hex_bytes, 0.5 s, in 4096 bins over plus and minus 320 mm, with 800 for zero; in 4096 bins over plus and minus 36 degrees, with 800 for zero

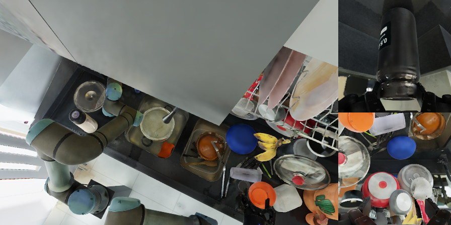R 351 955 -46, 35 55 75, -90 -1 43, 87. L -318 1189 663, -16 57 80, -98 0 -20, 57. Camera 1358, 0 95 30, 100 0 0

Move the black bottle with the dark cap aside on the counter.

80080080080080080000A8377FD831800800800CCD
